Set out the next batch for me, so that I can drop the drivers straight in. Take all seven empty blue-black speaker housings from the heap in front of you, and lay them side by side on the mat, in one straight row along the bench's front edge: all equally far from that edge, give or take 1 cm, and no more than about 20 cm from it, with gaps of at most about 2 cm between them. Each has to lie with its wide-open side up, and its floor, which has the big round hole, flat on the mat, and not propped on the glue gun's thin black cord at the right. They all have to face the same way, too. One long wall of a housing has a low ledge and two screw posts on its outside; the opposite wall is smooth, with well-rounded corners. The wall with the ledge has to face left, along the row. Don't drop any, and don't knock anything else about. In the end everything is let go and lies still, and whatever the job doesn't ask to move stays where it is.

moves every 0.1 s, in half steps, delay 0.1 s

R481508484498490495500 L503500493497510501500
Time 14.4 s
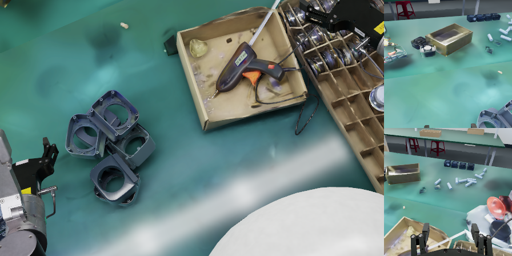C573 R555703371436527572575498567070e608727257 L431733309475557578595500530069e455722185

R459518470495482491500 L508500488493518501500
R432532448492468483500 L507502477488530503500
R412540432490458478500 L511498472485540504500e388418461
R410542429491456476500 L505500467483542508500e379396461
R410540429491456476500 L504502469482544509500
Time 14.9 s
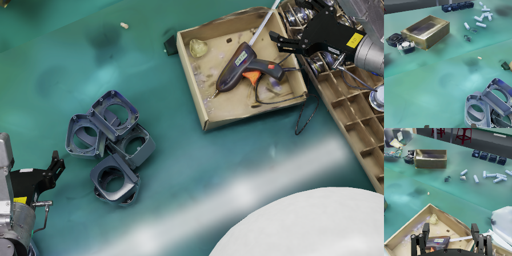C573 R541709360426538555558496581070e614724260 L436733305493563577600500509069e442714179

R410542429491454476500 L506504468481542507500
R409540431493454477500 L506502468484542506500
R410538433494456475500 L506502468484542506500e437396503
R408536433493456477500 L504502469483542508500e449410514
R417530441494460480500 L504500473486538507500
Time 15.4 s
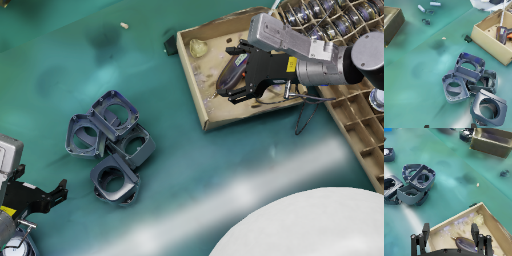C573 R517721341420558518519495598070e619717277 L440734296521574564595502468069e421687176

R427526448495464482500 L503498479487532505500
R444518463498474486500 L503498484490524502500
R458512476498482490500 L500494491495518502500
R477504487498490495500e488482530 L498498495496510503500
R492500498e501486516
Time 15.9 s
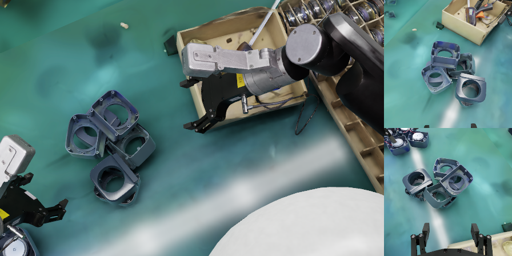C573 R500728328428569493490500599070e611711295 L442734290534581548582499442069e416679181

R502500505
hold
hold
R483504508504490495460
R463508513509478491460
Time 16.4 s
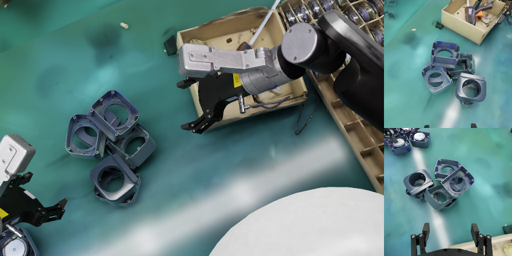C573 R499728327430570491487500599063e609708299 L442734291534581547581500442069e415679181

R434506524517464483468
R414506533521454479487e396416599
R403500537524450478495e376402590
R405500542524450476500
R411500534523454480500
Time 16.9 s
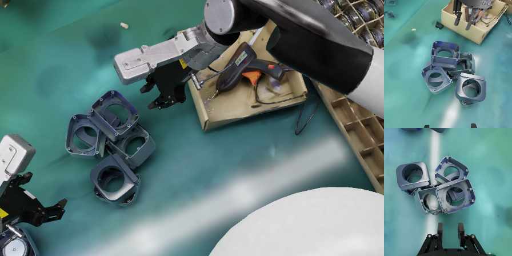C573 R481733334449584479451492587025e588693316 L442734291534581547581500442069e415679181

R419500526519460482500
R439502518513470486500e395426504
R452496513510478489500
R479496512507488494500
R491496500
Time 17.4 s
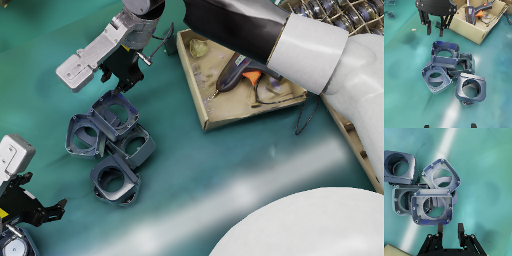C573 R467735339467592478428490568025e560677319 L442734291534581547581500442069e415679181

hold
hold
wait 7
R493514497
R487526494
R485536491
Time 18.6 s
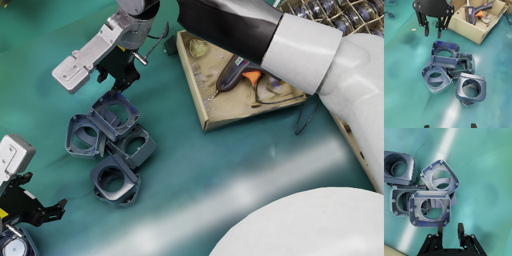C573 R465736339467592478426490567025e558676318 L442734291534581547581500442069e415679181

R486540491e488496497
R490532493e492490498
R496522503
R494514499
R495512497
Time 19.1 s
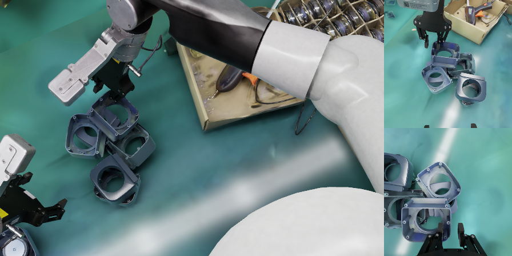C573 R462743337467592478426490567025e555676317 L442734291534581547581500442069e415679181

R496510498
R496510498e498486504
R498510499e498484504
R501506507
R498502504
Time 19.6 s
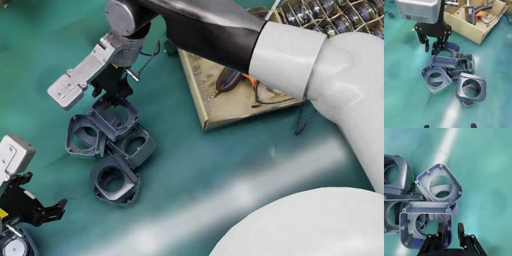C573 R461745336467592477426490567025e554675317 L442734291534581547581500442069e415679181

hold
hold
hold
R499500502502500501475 L504502500500500500469
R499500502500500500475 L511504501500502500469
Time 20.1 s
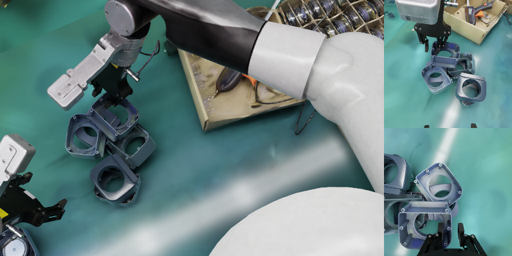C573 R461746337467592478426490567019e554675317 L442734291534581547581500442064e415679181

R502500501500500500487 L520506500500506500480
L524506500499506502495
R500480500 L528506502499506502500
R501462503e507464510 L528506502499508502500
R508428502500502500498e520446518 L529506500499508502500
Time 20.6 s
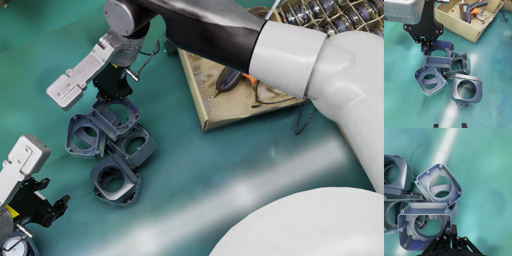C573 R461745336468592478426490567002e554674317 L445736290534582545579500439039e416680183

R523406508 L529506500500506500500
R568438496502508496498 L529506500498506499500
R609480485502512496498 L526506501499506502500
R634510483501514494498 L528506502499508502500
R635520479499514493498 L529506500499508502500
